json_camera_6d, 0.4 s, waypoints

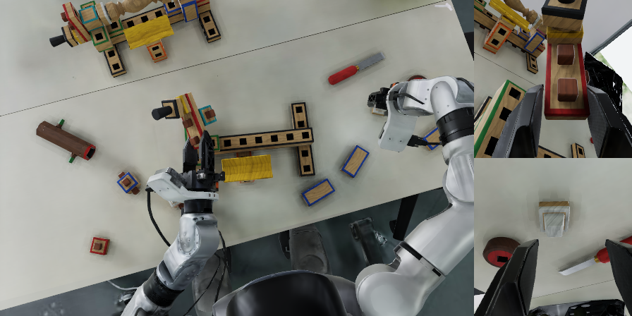R 298 -110 797, -1 -8 100, -98 -19 -2, 50. L -69 -34 685, -2 -97 24, 73 -18 -66, 31. Camera 834, 0 -17 -99
{"right": {"position": [0.298, -0.110, 0.797], "rotation": [-0.187, 0.979, 0.082, -0.982, -0.185, -0.023], "gripper": 0.050}, "left": {"position": [-0.069, -0.034, 0.685], "rotation": [-0.686, -0.156, -0.710, 0.727, -0.180, -0.663], "gripper": 0.031}}

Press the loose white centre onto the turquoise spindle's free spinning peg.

{"right": {"position": [0.310, -0.106, 0.811], "rotation": [-0.175, 0.981, 0.085, -0.984, -0.177, 0.020], "gripper": 0.050}, "left": {"position": [-0.069, -0.034, 0.686], "rotation": [-0.686, -0.159, -0.710, 0.727, -0.184, -0.661], "gripper": 0.000}}
